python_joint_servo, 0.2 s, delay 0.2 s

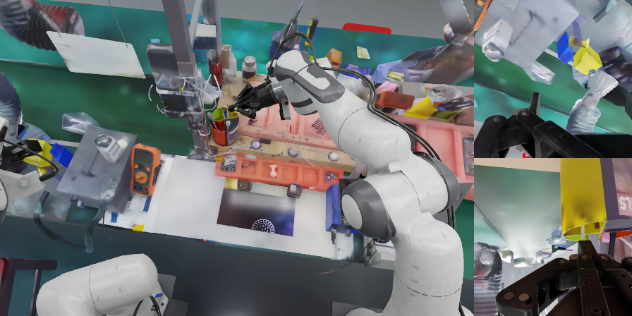R joints 24 40 3 -85 67 122 -113, 604 147 201, -15 83 -54, -99 -17 2, 2. L joints 25 -64 16 -154 15 118 -3, 244 600 424, 38 26 -89, -57 82 0, 87. Camera -12 38 1136, 42 6 -90, 15 -99 0
right.servo_j([0.424, 0.694, 0.054, -1.478, 1.174, 2.125, -1.979])
right.gripper.move(0.002)
left.servo_j([0.444, -1.120, 0.285, -2.681, 0.257, 2.057, -0.054])
left.gripper.move(0.087)

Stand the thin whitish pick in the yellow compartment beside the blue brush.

right.servo_j([0.409, 0.723, 0.074, -1.443, 1.154, 2.128, -1.991])
right.gripper.move(0.000)
